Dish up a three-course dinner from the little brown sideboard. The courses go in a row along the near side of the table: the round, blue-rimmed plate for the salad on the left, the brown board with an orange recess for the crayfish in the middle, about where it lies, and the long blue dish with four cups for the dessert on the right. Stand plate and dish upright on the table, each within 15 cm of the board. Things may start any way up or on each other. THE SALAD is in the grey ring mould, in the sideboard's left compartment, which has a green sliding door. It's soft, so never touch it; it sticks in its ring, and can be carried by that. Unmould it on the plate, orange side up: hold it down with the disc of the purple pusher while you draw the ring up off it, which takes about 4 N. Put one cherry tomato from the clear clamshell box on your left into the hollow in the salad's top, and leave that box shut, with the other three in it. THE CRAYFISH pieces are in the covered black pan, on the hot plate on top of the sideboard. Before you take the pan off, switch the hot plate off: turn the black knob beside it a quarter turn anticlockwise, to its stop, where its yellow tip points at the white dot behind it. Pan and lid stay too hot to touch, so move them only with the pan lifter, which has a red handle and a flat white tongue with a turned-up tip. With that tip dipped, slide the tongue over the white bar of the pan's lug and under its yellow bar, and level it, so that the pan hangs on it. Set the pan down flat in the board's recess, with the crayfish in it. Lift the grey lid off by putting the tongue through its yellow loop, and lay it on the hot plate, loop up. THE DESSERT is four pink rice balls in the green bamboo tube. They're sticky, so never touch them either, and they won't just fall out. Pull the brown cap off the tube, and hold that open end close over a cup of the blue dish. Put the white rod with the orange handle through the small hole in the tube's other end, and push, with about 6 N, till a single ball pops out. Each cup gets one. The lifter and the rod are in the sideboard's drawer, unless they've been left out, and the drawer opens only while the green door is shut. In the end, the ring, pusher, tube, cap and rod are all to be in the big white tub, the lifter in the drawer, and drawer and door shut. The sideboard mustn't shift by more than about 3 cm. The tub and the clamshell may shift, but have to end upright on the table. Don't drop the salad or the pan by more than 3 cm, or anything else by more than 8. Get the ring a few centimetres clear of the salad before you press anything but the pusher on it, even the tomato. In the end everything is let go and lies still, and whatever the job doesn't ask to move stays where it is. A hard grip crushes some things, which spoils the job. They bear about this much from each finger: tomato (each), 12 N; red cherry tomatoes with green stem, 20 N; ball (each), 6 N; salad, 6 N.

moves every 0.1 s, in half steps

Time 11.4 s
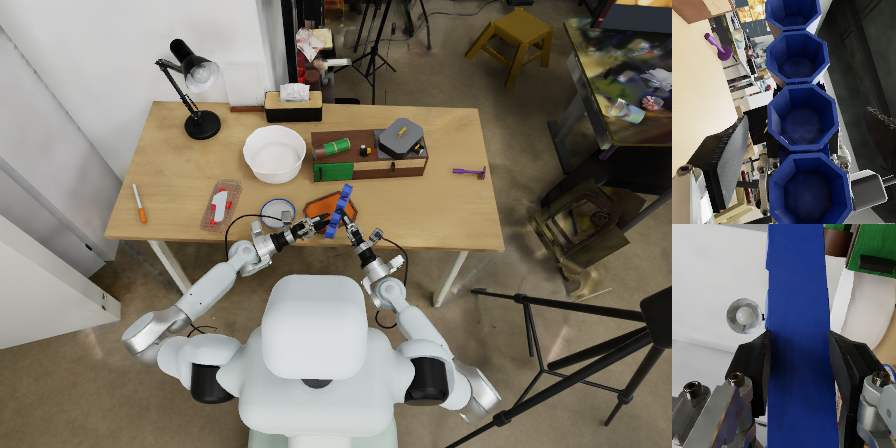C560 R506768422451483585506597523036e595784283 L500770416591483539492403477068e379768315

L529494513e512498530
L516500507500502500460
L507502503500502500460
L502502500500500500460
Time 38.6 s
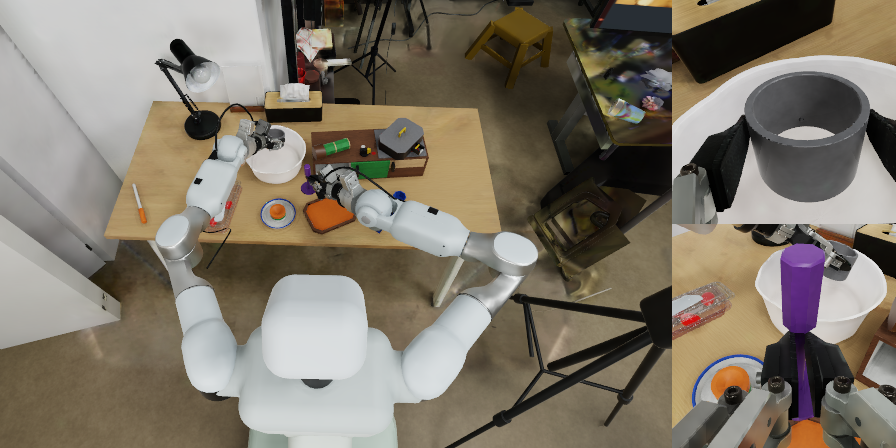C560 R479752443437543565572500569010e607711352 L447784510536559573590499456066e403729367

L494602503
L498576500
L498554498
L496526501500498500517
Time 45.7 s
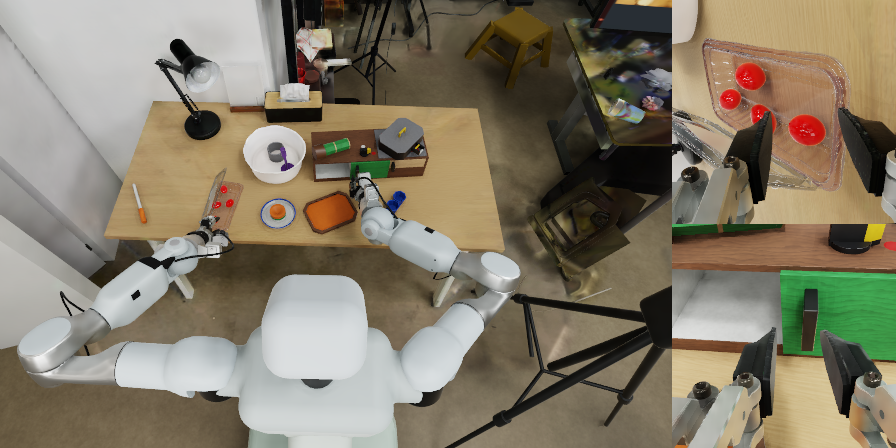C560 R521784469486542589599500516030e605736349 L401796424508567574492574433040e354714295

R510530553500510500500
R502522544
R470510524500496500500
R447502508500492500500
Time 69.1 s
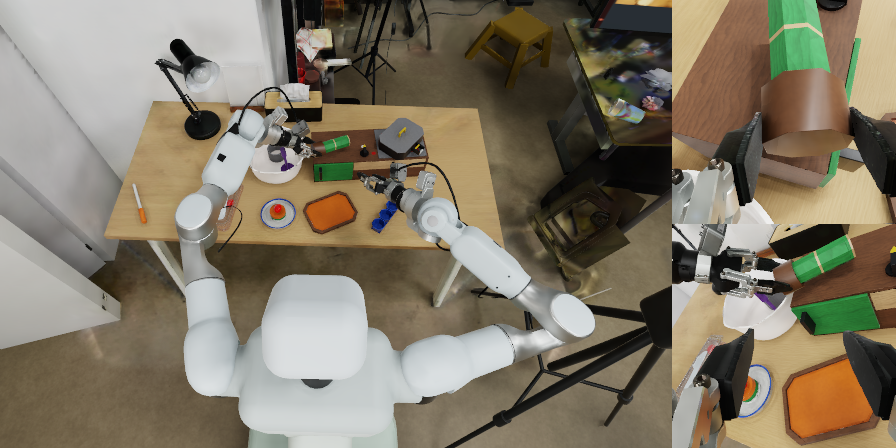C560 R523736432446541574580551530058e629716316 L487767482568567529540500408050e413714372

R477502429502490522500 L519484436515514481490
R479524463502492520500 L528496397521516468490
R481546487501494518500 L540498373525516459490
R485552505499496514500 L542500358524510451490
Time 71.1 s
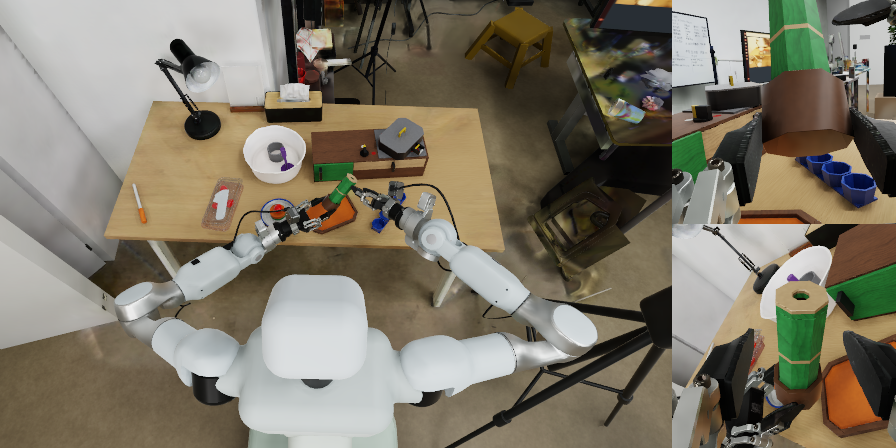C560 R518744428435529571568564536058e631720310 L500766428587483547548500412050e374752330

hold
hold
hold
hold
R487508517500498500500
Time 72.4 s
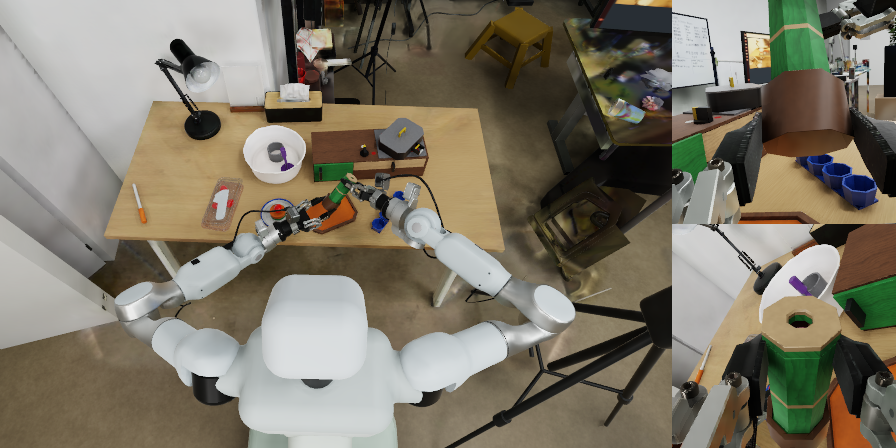C560 R509749437434528569567564538038e625726323 L500766428587483547548500412050e374752330

R502502502500500500463
R502502502500500500463
R502502502500500500463
hold
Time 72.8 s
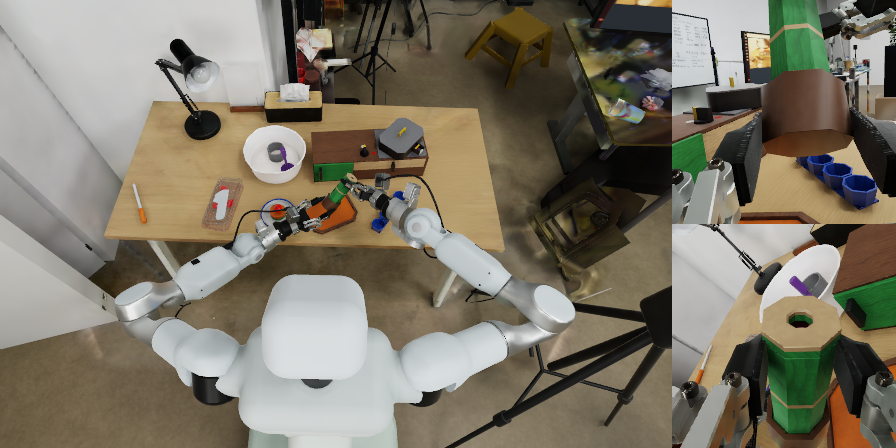C560 R509749438433528569567564538038e625726323 L500766428587483547548500412050e374752330

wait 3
R507494503 L495506497
R511488506 L491512494
R523476512 L480526491
R534464518 L470538493496500503490
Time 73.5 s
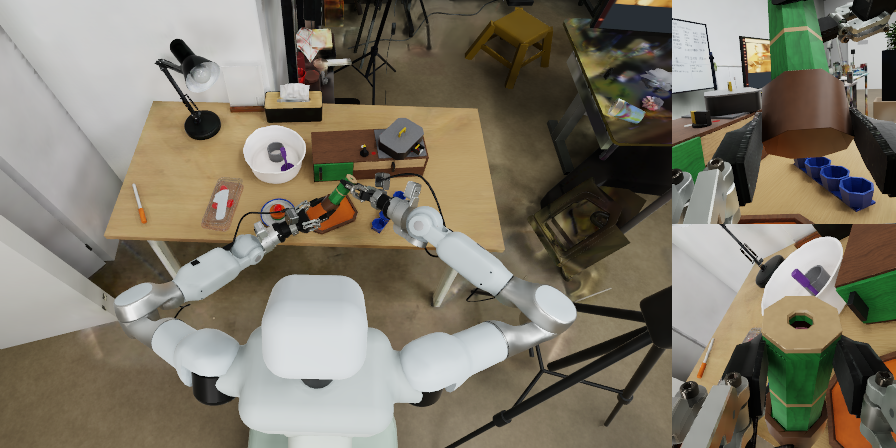C560 R509749436431531566566565538038e626725322 L499765426587481546547500412050e374752330

R548474520508506490490 L456540516490494512490
R563484523517510481490 L444540541486490523490e478480480
R570536493523506461490 L430514572481484532490e474462489
R570566469529500448490 L423498589479482540490
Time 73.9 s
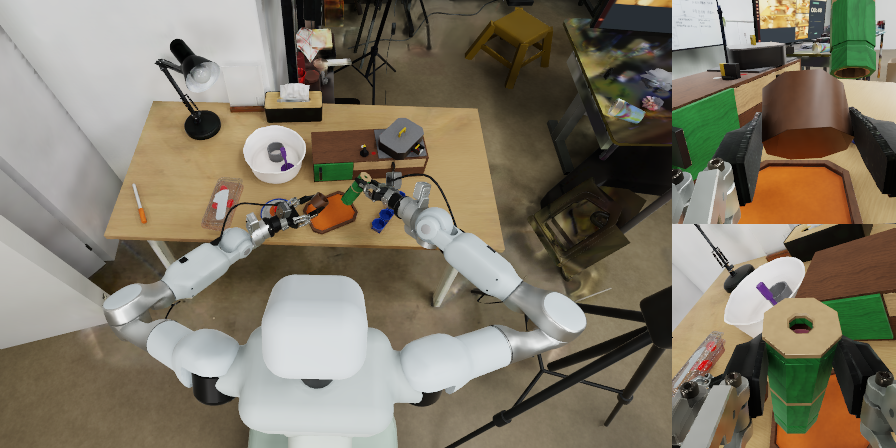C560 R523751438442534574580543543038e629722316 L488773436585504553553499415050e370747328

R576580462529502446490 L409492602478480545490
R573578463527502446490 L409490604476480545490
R553572466521502458490 L403494607476480545490
R536564475515500471490 L402494609476478545490e522464557
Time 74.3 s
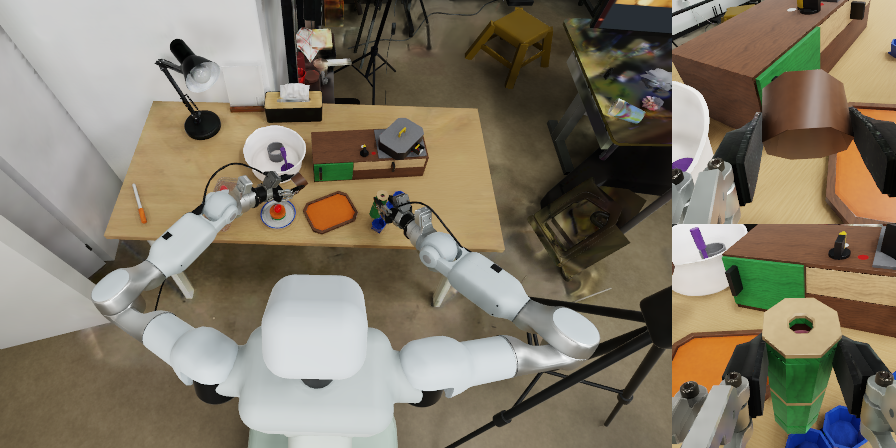C560 R538766433456537582589504545038e631720306 L469773456569540560564504423050e370735335

R513552483506498487490 L406500608476478547490e537462573
R503544493 L406496608476480545490
R498520498e498516500 L400494611476478545490
R496506499e500514498 L396498612476476547490
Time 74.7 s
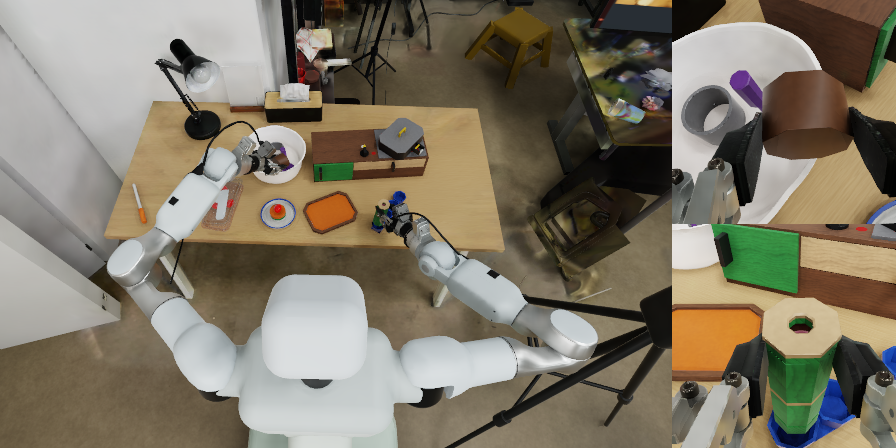C560 R540774432458538582589500546038e632721305 L453773476544569557571512430050e381724352

R494492501 L402500601477478543490
R494494499 L389502597478478547490e630340588
R494494499 L395508584485480539490
R494494499 L414524564489484530490
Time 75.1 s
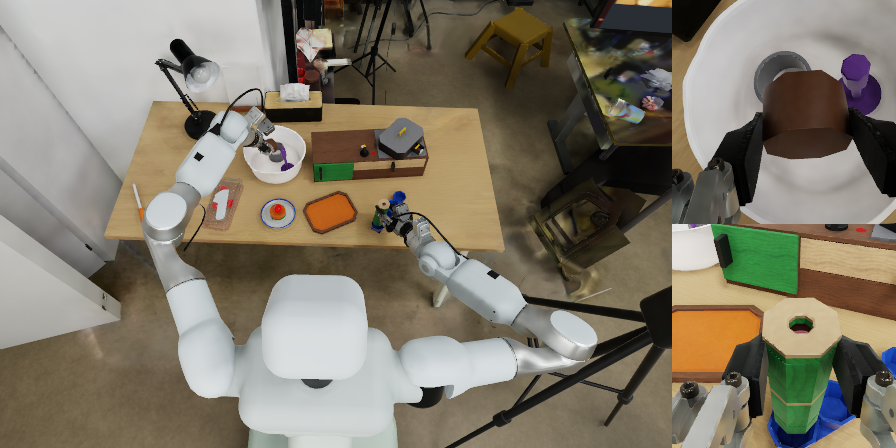C560 R540773432458538582589500546038e632722305 L440774492519585550573522435050e403701368

R494494499 L442558537493488516490
R496496499 L465582521496492509490
L477596506497496505490
L488594502
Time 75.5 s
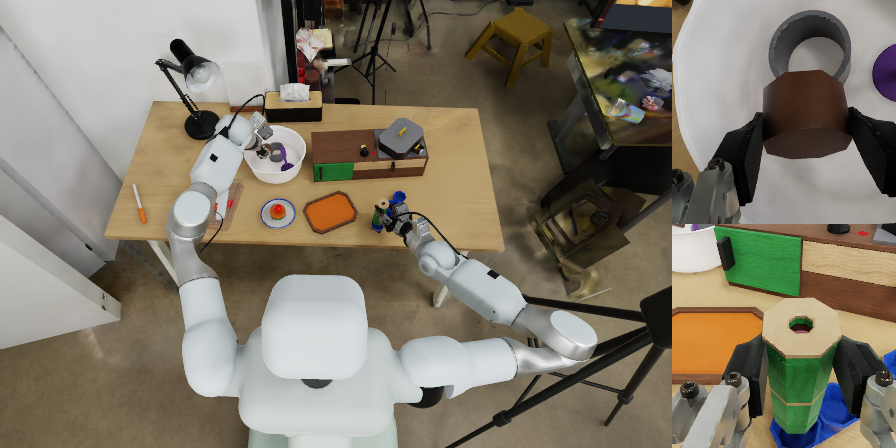C560 R539773432457537582589500546038e632722305 L435789496512587548574525437050e412708372

L490572500
L493552497
L494524501500498498517
L494510499500498500517e504496501
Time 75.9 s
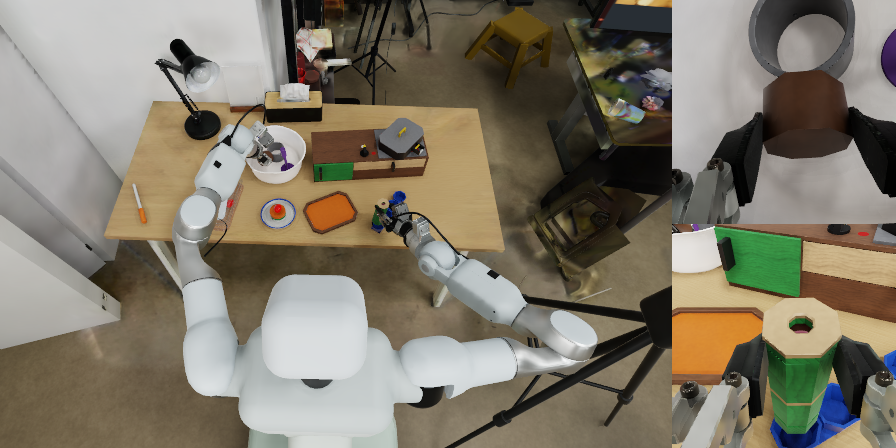C560 R539773432457537582589500546038e632722305 L435797496513587548574524437056e413712373

L494504499500498500516e504492501
L492502499498500502505
L494504499
L492504499
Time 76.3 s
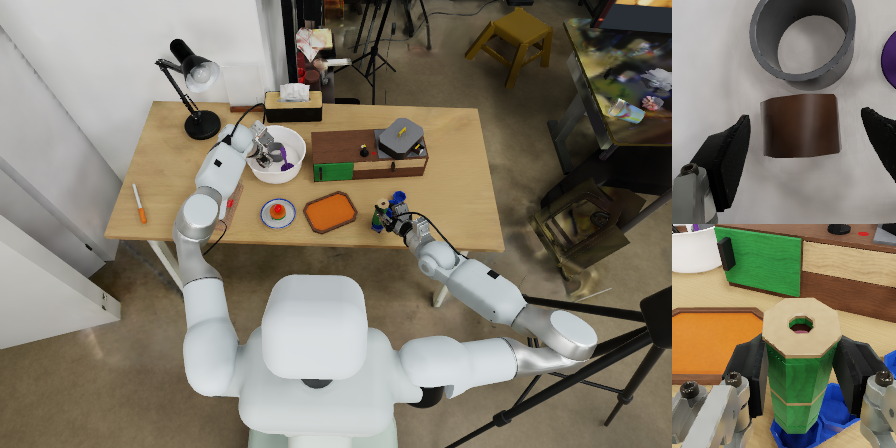C560 R539773432457537582589500546038e632722305 L435797497512587548574524437066e414711373

L494506499
L495504497
L496502499
hold
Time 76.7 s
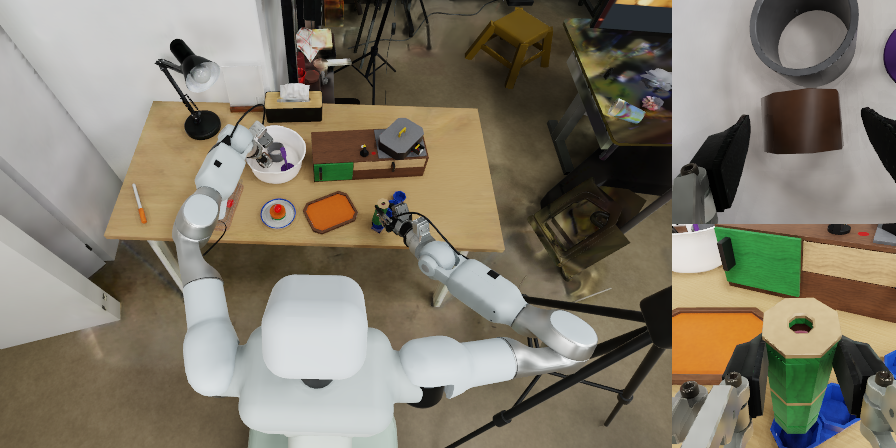C560 R539773432457537582589500546038e632722305 L434797496512587548574524437066e414712373

hold
hold
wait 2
L501470494
L498440488
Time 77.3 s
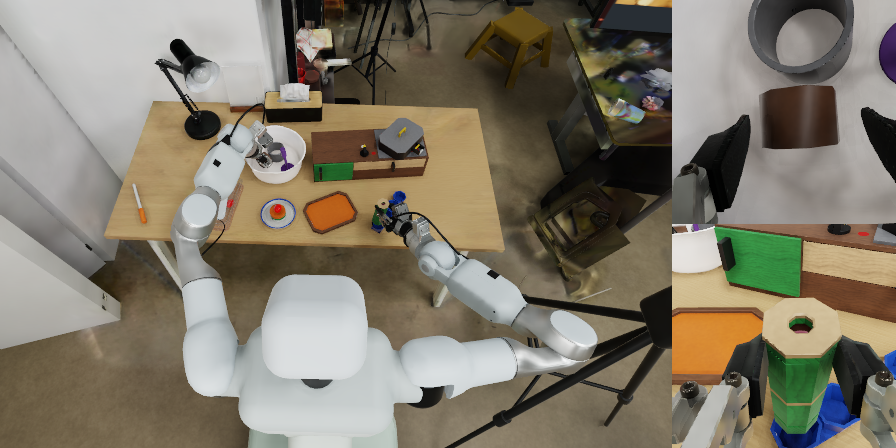C560 R539773432457537582589500546038e632722305 L434794495512588547574523437066e412709372

L487412482502500500470
L479410475502500500470
L463432464502500500479
L450452458502502500494
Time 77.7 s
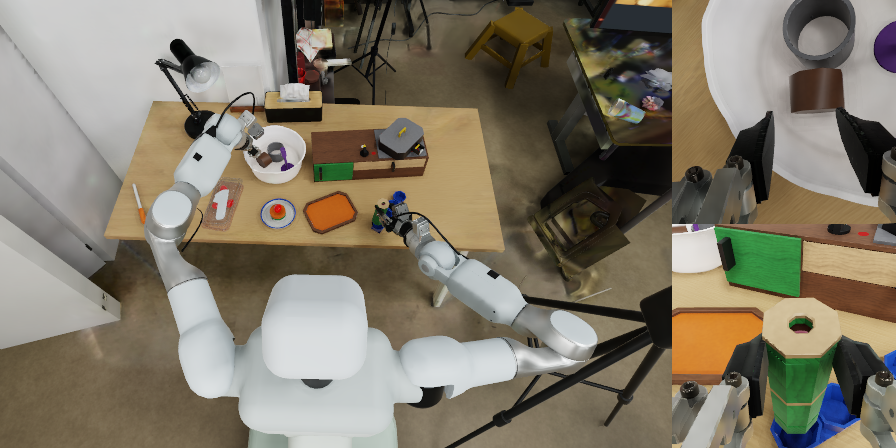C560 R539773432457537582589500546038e632722305 L428779490512587548575524438037e401699366

L420474441498506502500e430450448
L402484432499510506500e428448440
L387492427499522514500
L389500425496534521500
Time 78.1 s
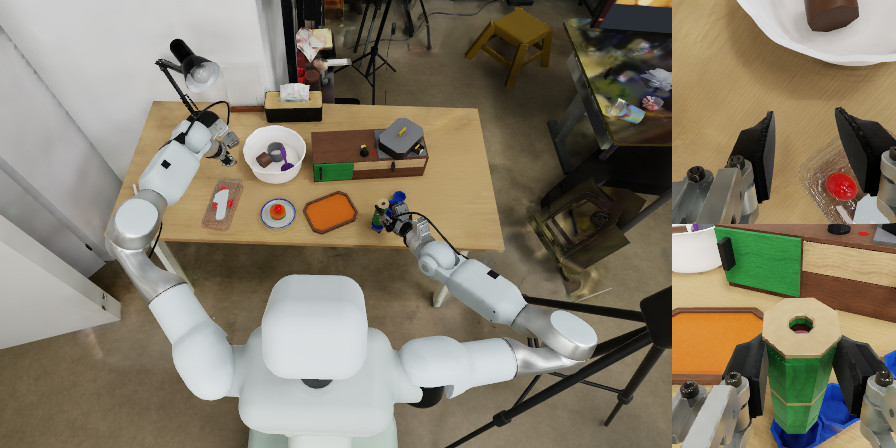C560 R539773432457537582589500546038e632722305 L407777477512588546565528429036e387690355

L391506424495546527500
L387508427495552531500
L385512425494558534500
L387514427494564536500
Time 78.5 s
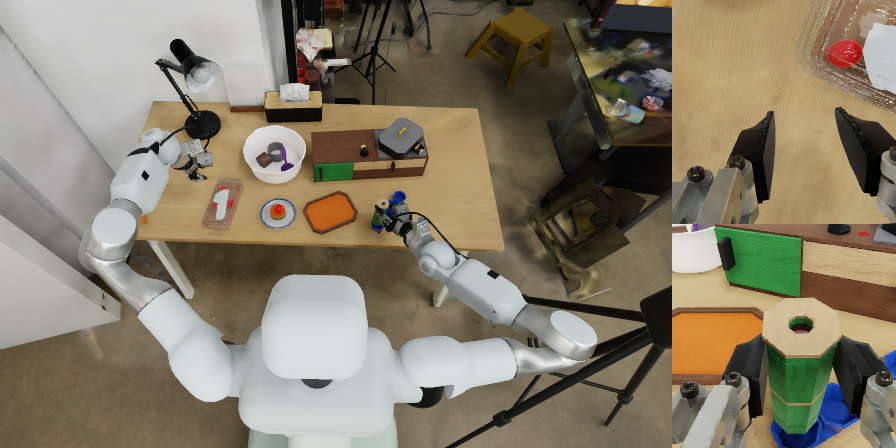C560 R539773432457537582589500546038e632722305 L385779462508592539523536410036e379686346

L388514429493568540500e462500456
L389518426493570542500e461504454
L400518433495572540500
L400522433493572540500
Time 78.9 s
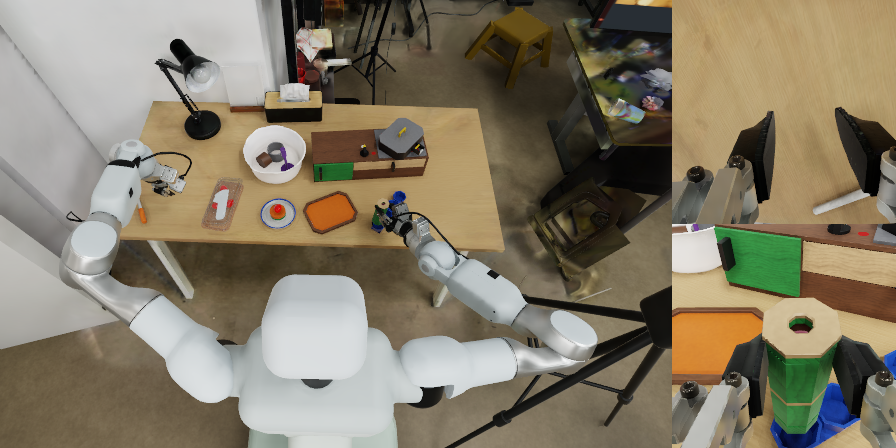C560 R539773432457537582589500546038e632722305 L362783448497594533463530412036e372686337

L402530432493570540500
L403534434493570540500
L420534439492562534500e464520448
L434532447493554528500e467522451
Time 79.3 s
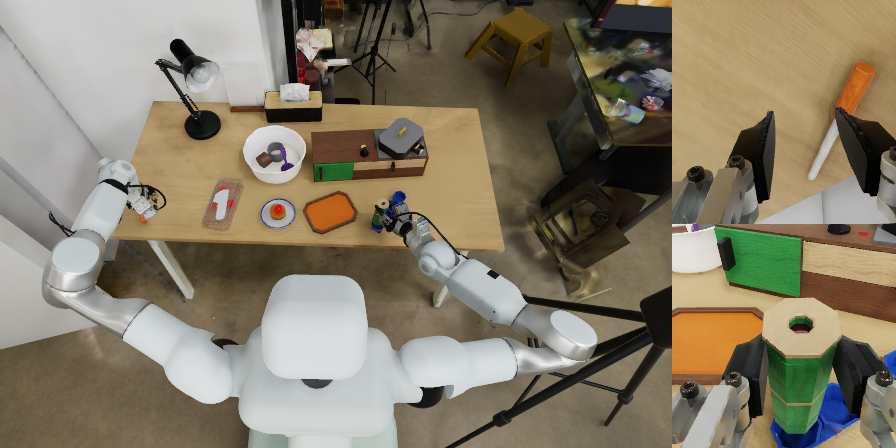C560 R539773432457537582589500546038e632722305 L342789435485594532421508440036e366687328

L455524465497540519500
L466518472499530514500
L487508486499516508500
L501504494e502492500
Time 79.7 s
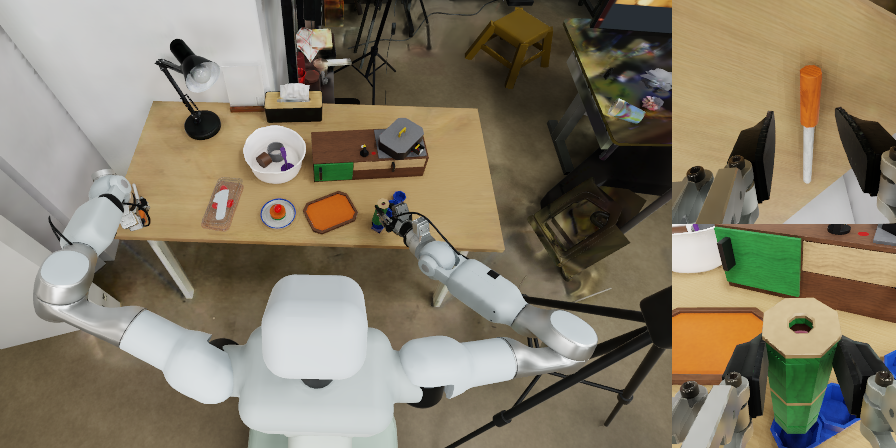C560 R539773432457537582589500546038e632722305 L335792431482593534411500454036e363690323

L505498503e505490505
L500498502
hold
hold
L485510507500502500500
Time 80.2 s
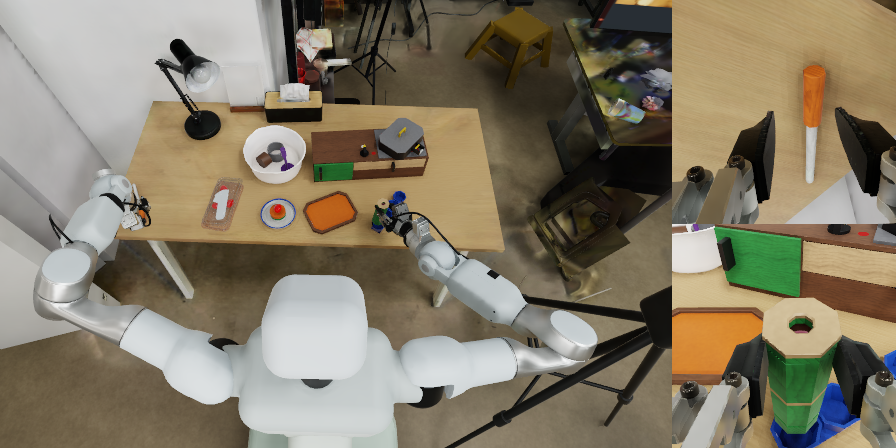C560 R539773432457537582589500546038e632722305 L336793431483592534411500455036e364689324

L468522512500504500500
L466544512
L475558517e524512555
L487554517e526508554
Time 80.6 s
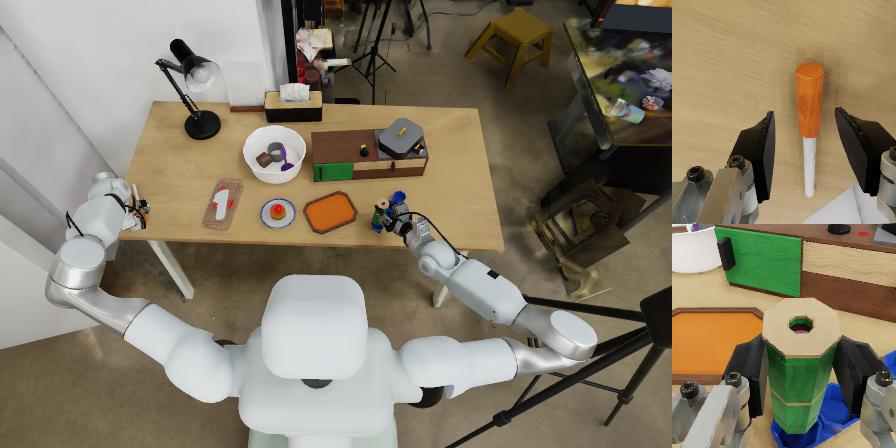C560 R539773432457537582589500546038e632722305 L332801435484592535410501457036e367691331

L483544509
L486524502
L494510501
hold
